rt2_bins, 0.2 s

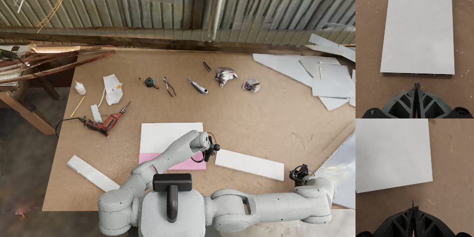R 246 -677 56, 54 2 -84, 80 -31 51, 0. L 365 -242 56, 3 -46 -89, -97 20 -13, 0. Camera -91 -15 1292, 49 -1 -87, -1 -100 1

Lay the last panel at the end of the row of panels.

0 129 128 128 128 128 128 255 128 128 128 128 128 128 255
